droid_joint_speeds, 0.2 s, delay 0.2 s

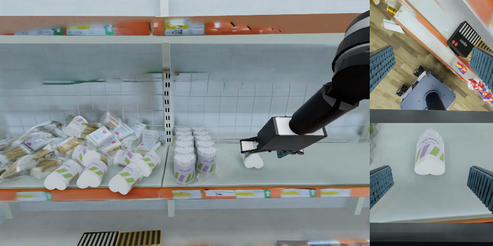R joints 43 50 -99 84 90 62, 559 -229 75, 74 -6 -67, -7 -100 1, 84. L joints -57 4 -103 77 -127 116, 357 496 42, 31 1 -95, 64 -74 20, 84. Torso joints 54. Base. Camera 93 0 318, 95 -1 -30, -1 -100 0

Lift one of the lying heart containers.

[0.00, 0.00, 0.00, 0.00, 0.00, 0.00, 0.00, 0.00, 0.00, 0.00, 0.00, 0.00, 0.00, 0.00, 0.000, 0.000, 0.000, 0.00]
